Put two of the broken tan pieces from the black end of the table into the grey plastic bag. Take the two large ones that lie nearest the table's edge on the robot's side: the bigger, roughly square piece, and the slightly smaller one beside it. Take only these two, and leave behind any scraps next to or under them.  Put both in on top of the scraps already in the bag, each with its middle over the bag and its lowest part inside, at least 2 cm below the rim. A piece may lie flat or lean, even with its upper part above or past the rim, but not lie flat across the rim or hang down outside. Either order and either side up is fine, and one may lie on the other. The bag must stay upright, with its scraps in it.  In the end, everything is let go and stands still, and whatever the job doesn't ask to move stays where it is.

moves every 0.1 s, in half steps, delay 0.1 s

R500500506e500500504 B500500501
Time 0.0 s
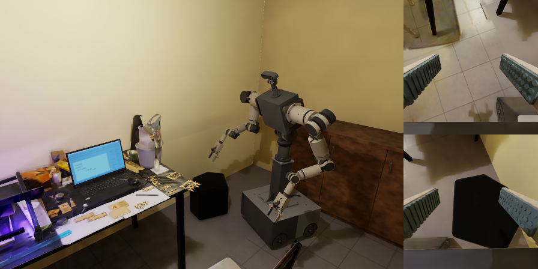C520 R520775813451586482463499593076e614706861 L614793618452585480464502593075e711706651 E500534

R498502525502502501500e500498515
R497504551506506502500e503494529
R494504575509508504500e504490543
R494502597511510504500e505484558
R493496614513512505500e505478569
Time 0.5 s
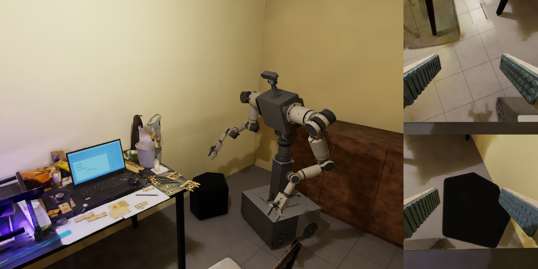C520 R518775826449585489468493595076e615704869 L614793618452585480464502593075e712706651 E500534

R493490629515510506500e505470578
R494480638515510506500e506460587
R494470644516510509500e504448592
R491460645518508509500e502436596
R492448643520506510500e496424595
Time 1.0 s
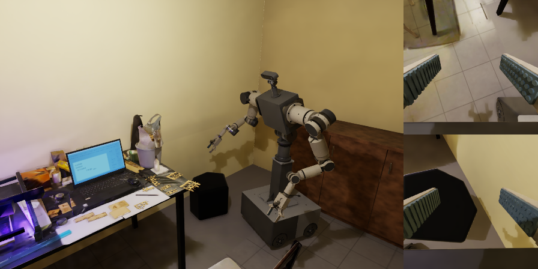C520 R516769863442582506479478595076e616692891 L614793618452585480464502593075e712706651 E500534

R489434634520502510500e492410594
R489428618519498507500e486398587
R487422602517496507500e479388578
R485416585517492507500e472378569
R484416567516488504500e463372554
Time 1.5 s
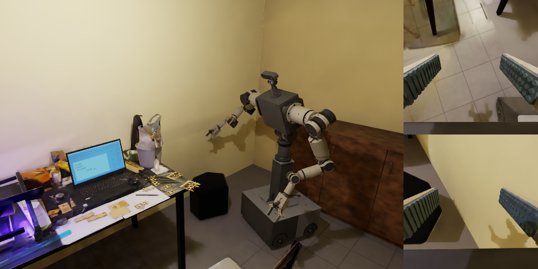C520 R512750896435574519482461590076e611665915 L614793618452585480464502593075e712706651 E500534

R486422546514486502500e454370540
R486426524513486501500e444368523
R489436506512482496500e437372507
R493446491512480492500e431376489
R498456478509482489500e424384474
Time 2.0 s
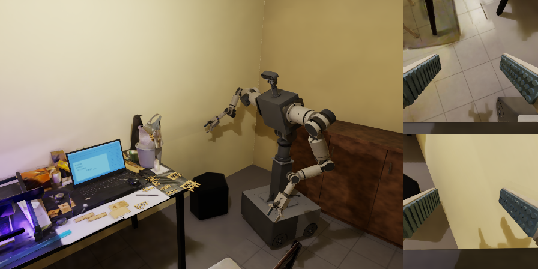C520 R509729903433572518469451581076e597630922 L614793618452585480464502593075e712706651 E500534

R503468467507482488500e423394461
R503472467509482488500e426410453
R522494455508482480500e419420439
R523498453507484481500e424432431
R528504457507486481500e430446429
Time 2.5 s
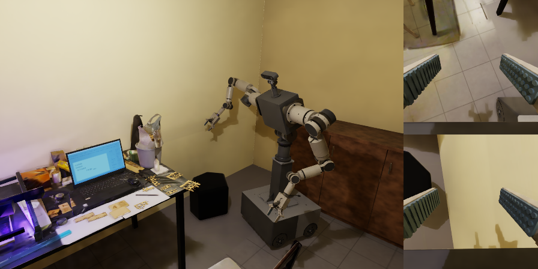C520 R512723893441580512449451571076e576603909 L614793618452585480464502593075e712706651 E500535

R533510460507486481500e437456427
R534512464507488483500e443466427
R534514468505490483500e452474431
R532512474505492483500e460482439
R530510480505494487500e467488448
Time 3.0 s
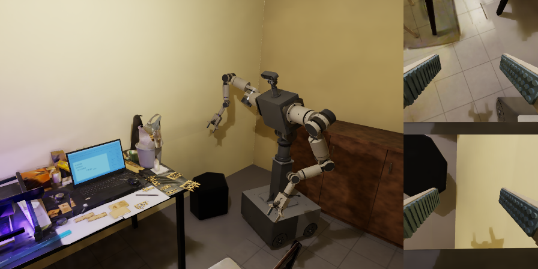C520 R521726882454588511434458562076e560593890 L614793618452585480464502593075e712706651 E500534

R526508484506496491500e474494457
R519508490505496493500e482498469
R509504493e491498484
R503502499e498498495
hold
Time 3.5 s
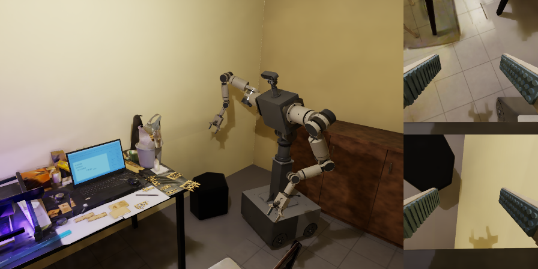C520 R526727879460591513429460559076e555592881 L614793618452585480464502593075e712706651 E500534

hold
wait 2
R495498496e500496496
R481494484498504506500e494496487
R458486466493506512500e486500475
R443482449491506516500e480500464
